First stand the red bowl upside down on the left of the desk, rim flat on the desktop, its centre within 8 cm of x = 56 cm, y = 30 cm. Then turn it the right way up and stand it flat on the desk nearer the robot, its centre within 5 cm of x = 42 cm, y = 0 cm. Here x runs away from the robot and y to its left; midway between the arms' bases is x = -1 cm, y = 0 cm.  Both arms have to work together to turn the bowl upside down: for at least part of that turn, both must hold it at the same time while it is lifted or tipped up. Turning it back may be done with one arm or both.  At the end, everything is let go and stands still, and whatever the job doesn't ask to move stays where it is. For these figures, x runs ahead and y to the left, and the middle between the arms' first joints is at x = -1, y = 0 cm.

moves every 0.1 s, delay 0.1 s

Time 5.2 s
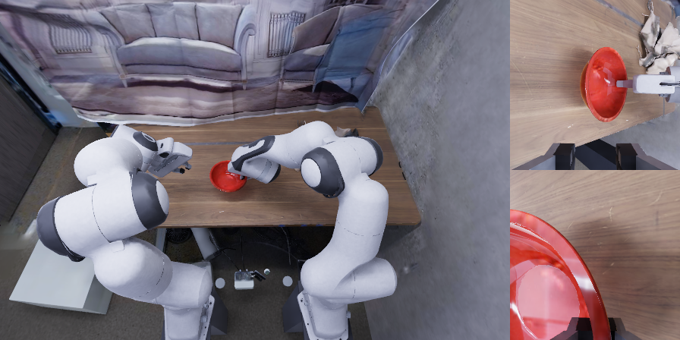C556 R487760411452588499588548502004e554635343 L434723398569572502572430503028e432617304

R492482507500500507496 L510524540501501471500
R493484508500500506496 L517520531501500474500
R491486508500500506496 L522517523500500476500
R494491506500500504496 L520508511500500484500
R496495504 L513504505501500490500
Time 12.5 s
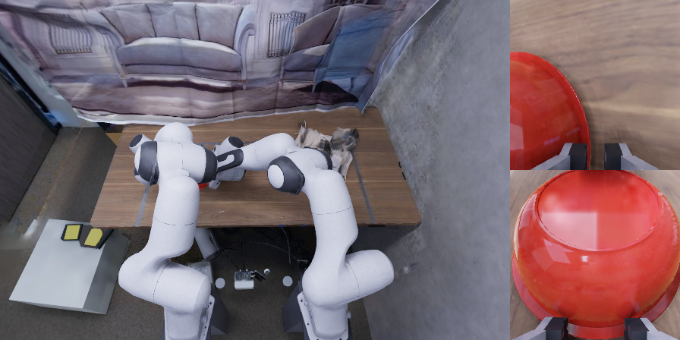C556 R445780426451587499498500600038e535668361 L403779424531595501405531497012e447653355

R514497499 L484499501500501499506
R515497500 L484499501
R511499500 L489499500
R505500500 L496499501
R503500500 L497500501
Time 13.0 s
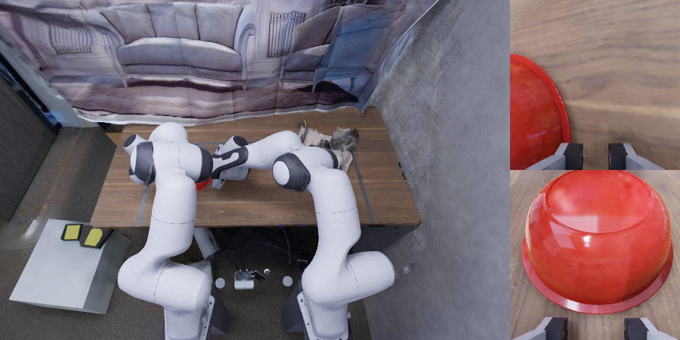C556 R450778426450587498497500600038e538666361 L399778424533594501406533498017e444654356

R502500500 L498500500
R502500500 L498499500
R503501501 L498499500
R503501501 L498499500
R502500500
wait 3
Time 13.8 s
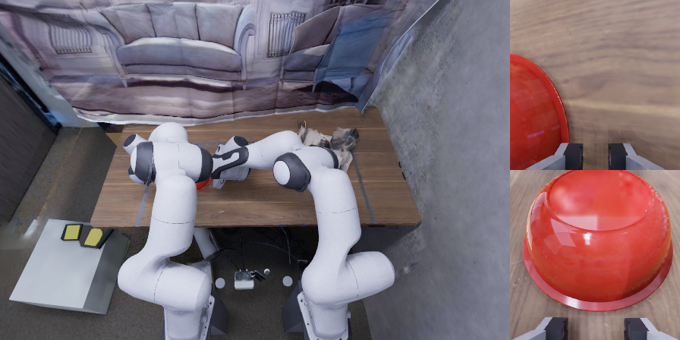C556 R450778426450587499497500600038e538666361 L398778424533594501406533498017e444654356

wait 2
R499502502 L502501501
R498503503 L505501502
R493504503 L509503502
R488503501 L512503501
R486502500 L513503500
R487502501 L513502499
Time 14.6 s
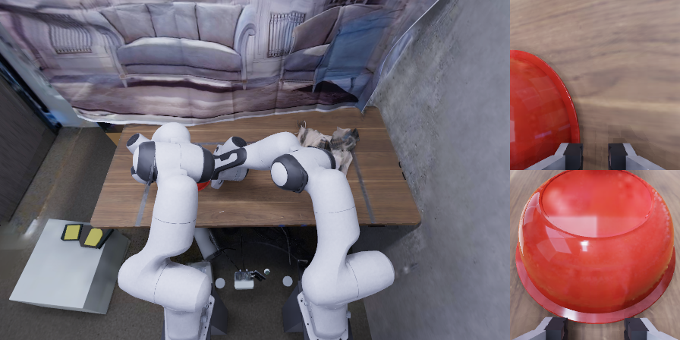C556 R447779426450587499497500600038e537668361 L402779425533594500406533498017e445654356

R491502502 L510501499
R491501501 L510500499
R492501500 L511497499
R493501499 L512494499500500497500
R494500499 L515486499500500492500
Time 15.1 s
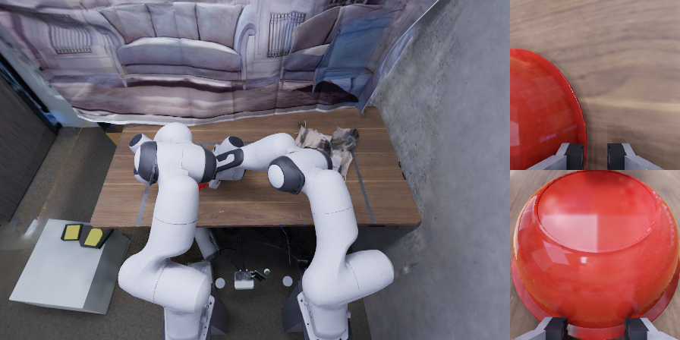C556 R445779427451587499497500600038e535668361 L403779425531595501405531498015e446653356

R495499499 L517481499499500487500
R496499499 L521477499499500480500
R496499499 L523478499500501476500
R496499498 L526481499500501471500
R496499498 L527483500500501470500
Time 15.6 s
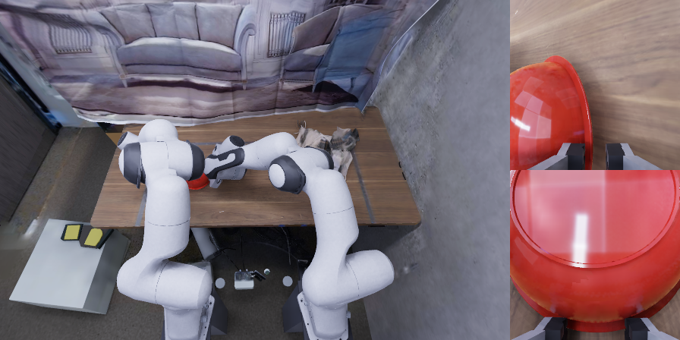C556 R447779427451587499497500600039e535668361 L407768425557582502418557497014e438650354

R495500498 L524488501500501473500
R495499499 L521491501500501476500
R496499499 L516493501501501485486
R497499498 L513494501501501493486
R506496499 L507492501
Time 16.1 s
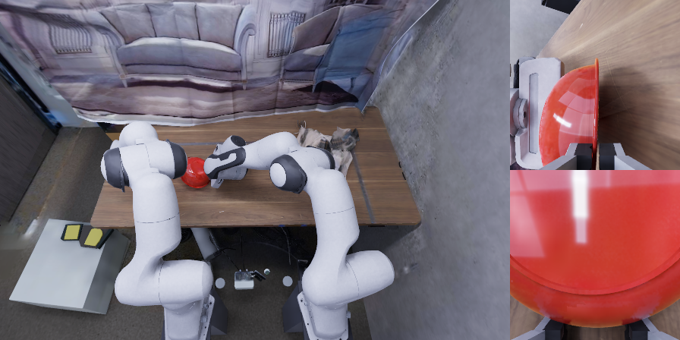C556 R448779427451587499497500600039e537667361 L413761425584555502445584498004e426652354

R515493499 L504488500
R513493499 L501491499
R506497499 L498495499
R497500498
R497501499
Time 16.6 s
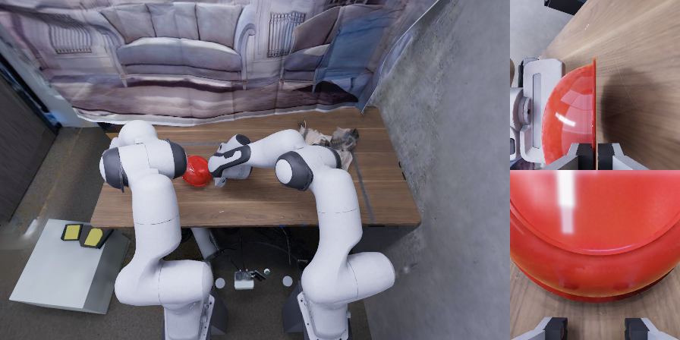C556 R452777427450587499497500600039e540665361 L414757425584555502446584498003e427650353

hold
hold
hold
hold
hold
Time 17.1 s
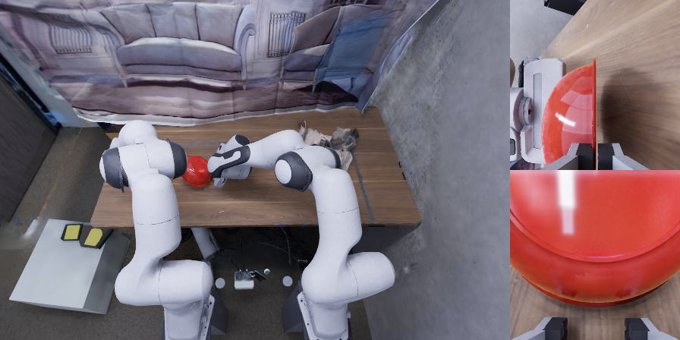C556 R452777427450587499498500600039e540665361 L415758425584554502446584499003e427650353

hold
hold
R505496500500500500538 L501497500
R510492499500500500538 L501493500
R525483497500500500525 L505485498504503500498
R536476495 L509479496509506500498
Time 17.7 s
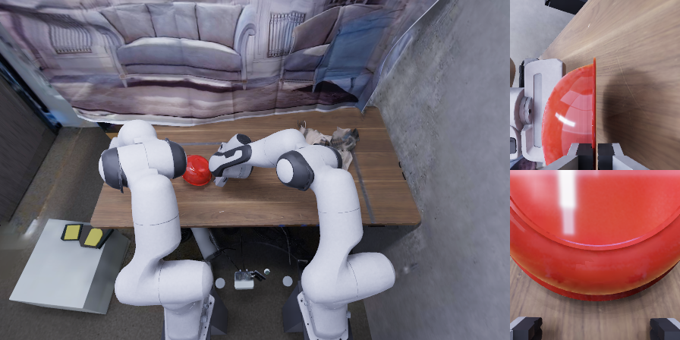C556 R454775427450587499498500600076e543662361 L415756425584554503446584500003e427649352

R552471491 L521476490520513499498
R559470487 L528477486529519498498
R563473481 L537483480538524498498
R562476479 L540486479543526498498
R562480476 L543492477545526497498
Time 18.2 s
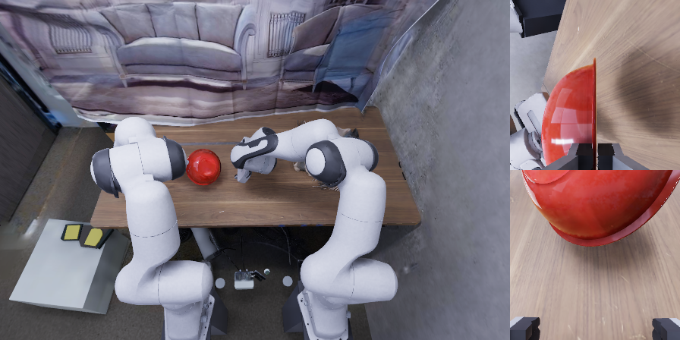C556 R482762423451587499498500600076e561646354 L428744420586551502457570558003e430638343

R563482474 L544495477545525497498
R563485472 L543500478545524497498
R562487471 L543501478544523497498
R536493482 L527501487527514498498
R535494481 L527503487528514498498
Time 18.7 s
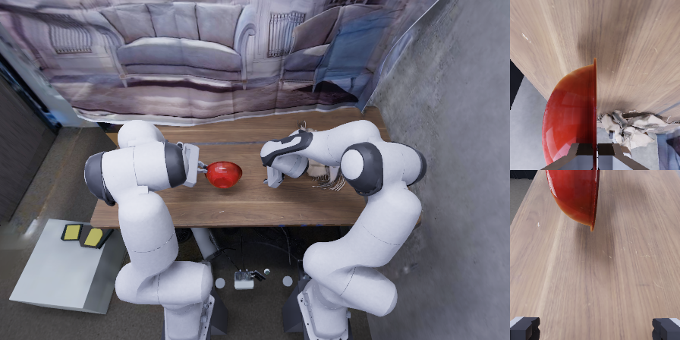C556 R514754412450587499498500600076e577632339 L451742410588547502496504600003e434629333

R542494477 L531503485538519497498
R540495479 L529504485526513497498
R534496483 L528508485526512498498
R506498493 L514503495521509498498
R524498485 L526507488527512497498
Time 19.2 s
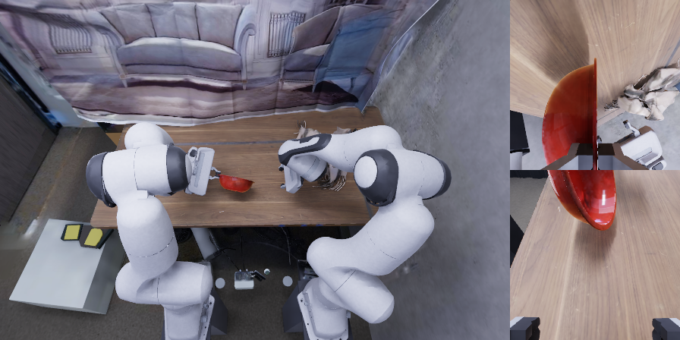C556 R530752405450587499497500600076e582626329 L464744404590543502520453586003e437627331

R518499491 L517506491521509499498
R515498492 L526509488526511498498
R502500496 L517507493521509499498
R507500494 L524511489526511498498
R507500495 L516509493522509499498
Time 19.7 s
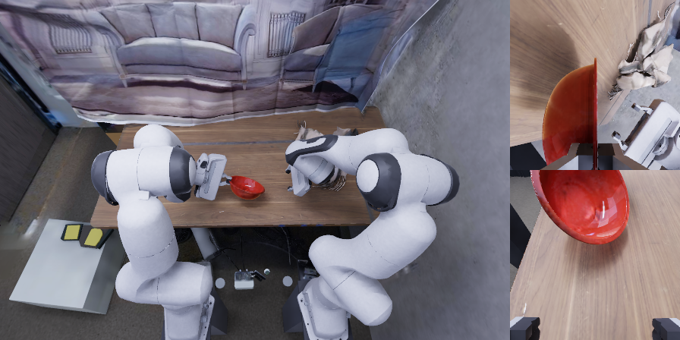C556 R537752402450587499497500600076e582624324 L476747399591540502533421552003e439628331

R505499497 L521515491524510498498
L522519491532513498498
L520522493525510498498
L514522495515506499498
L505513501507503499498
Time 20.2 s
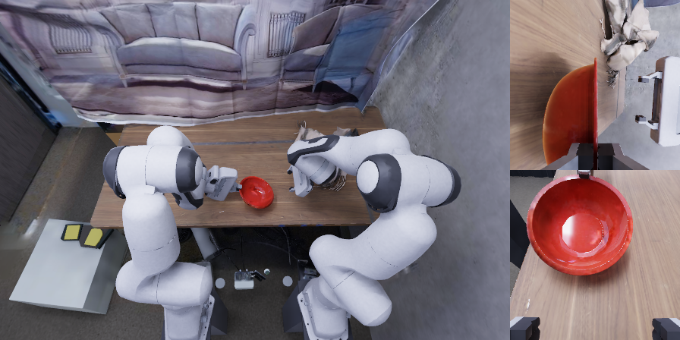C556 R538751401450587499497500600076e581624323 L486756394592538502538408505003e442631335

L502508502
L500506501
L499504501500500498498
L495505502500500505514
L492508502500500512508
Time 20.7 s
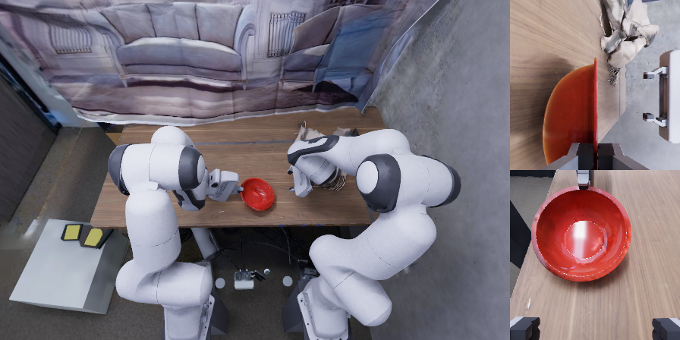C556 R538751401450587499498500600076e581623323 L486759394593538502538407501003e443633338

L490511501500500519513
L491511499500500519500
L490515499499500518509
L491514500499500516507
L490505501500500513519
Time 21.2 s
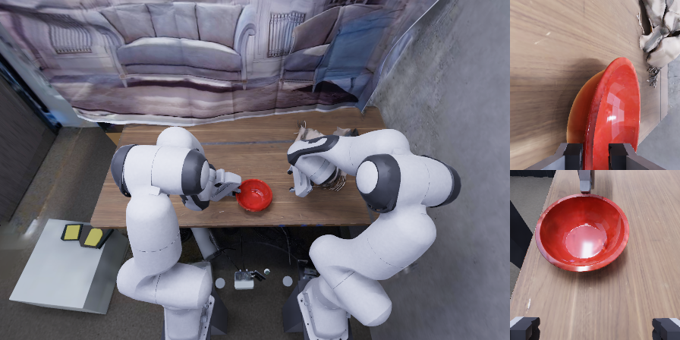C556 R538751401450587499498500600076e581623323 L481766394577564502564423502019e446630334

L489496501500500509515
L480481500499500504540
L473474500499500501540
L473472499500500499530
L477477498500501499508
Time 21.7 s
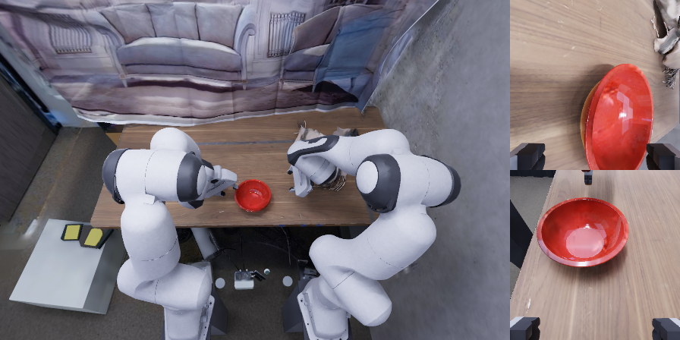C556 R538751401450587499497500600076e581623323 L472759394569572503572431502074e445626328

L489490498
L497497500
L502501500
hold
hold
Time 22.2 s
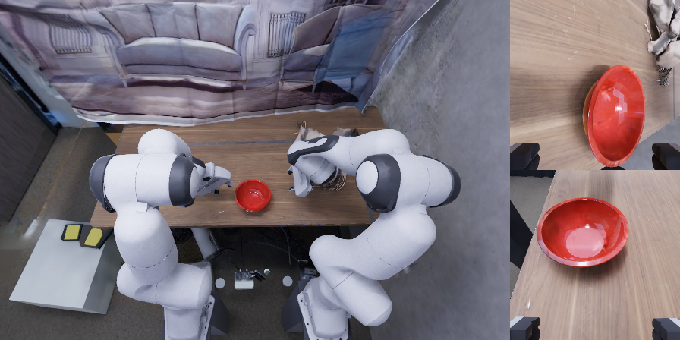C556 R538751401450587499497500600076e581623323 L468755393570572502572430501078e443623323

hold
hold
hold
hold
hold
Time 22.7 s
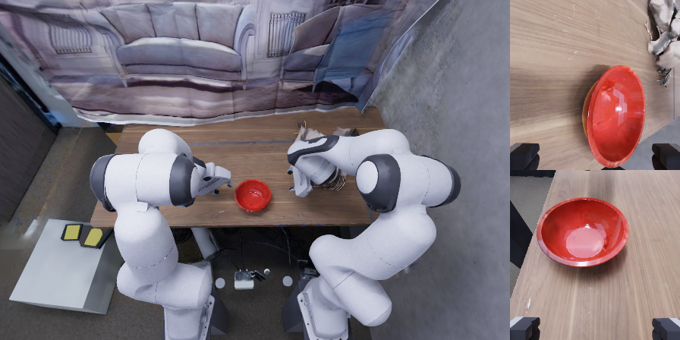C556 R538751401450587499498500600076e581623323 L468755394570572502572430501078e443623323

hold
hold
hold
hold
hold
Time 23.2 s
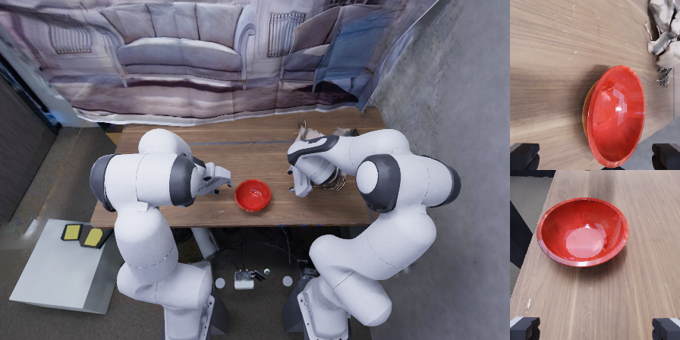C556 R538751401450587499498500600076e581623323 L468755394570572502572430501078e443623323

hold
hold
hold
hold
hold
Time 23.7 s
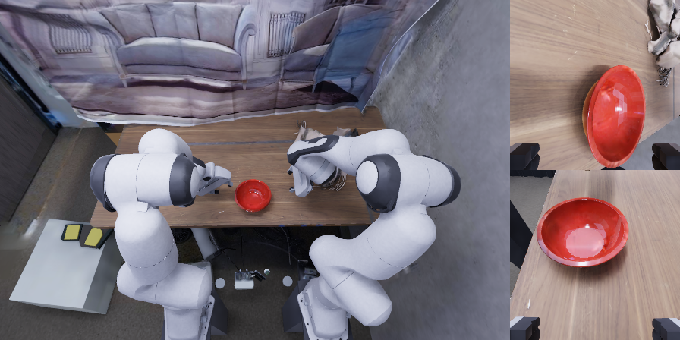C556 R538751401450587499498500600076e581623323 L468755394570572502572430501078e443623323

done
